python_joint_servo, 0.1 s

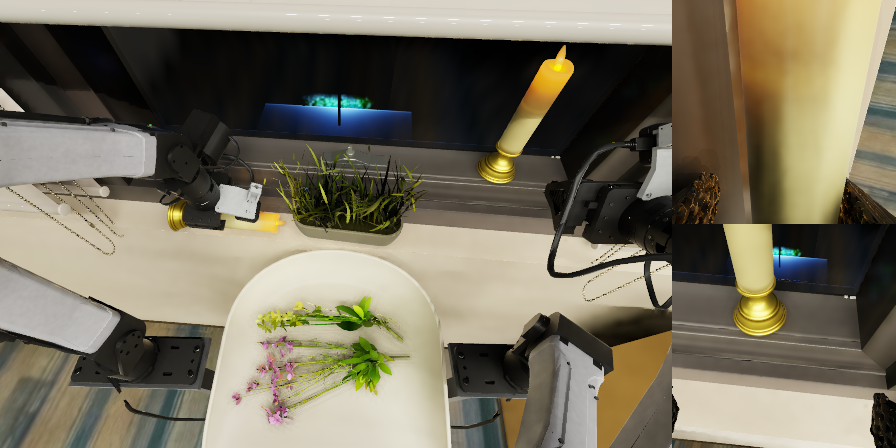R joints -42 28 45 -58 -35 -27, 190 -349 240, 84 1 -54, 1 -100 -1, 94. L joints -20 89 47 -35 -9 74, 285 234 38, 26 6 -96, -96 6 -26, 58. Camera -79 -23 573, 54 2 -84, 2 -100 -1
right.servo_j([-0.736, 0.492, 0.782, -1.006, -0.615, -0.465])
right.gripper.move(0.094)
left.servo_j([-0.350, 1.556, 0.829, -0.610, -0.157, 1.287])
left.gripper.move(0.058)

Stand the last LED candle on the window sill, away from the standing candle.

left.servo_j([-0.351, 1.560, 0.797, -0.600, -0.156, 1.286])
left.gripper.move(0.054)
